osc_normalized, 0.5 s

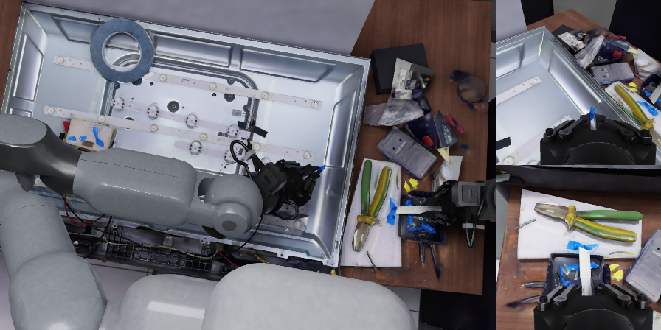R 301 -325 53, -4 27 -96, 99 15 0, 16. L 329 -88 133, 44 -51 -74, -66 -74 12, 8. Camera 108 13 1361, 17 3 -99, 17 -99 0

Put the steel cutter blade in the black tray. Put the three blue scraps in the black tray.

[-0.003, -0.004, 0.003, 0.000, 0.000, 0.000, 0.72, -0.002, 0.000, -0.002, 0.000, 0.000, 0.000, 1.00]
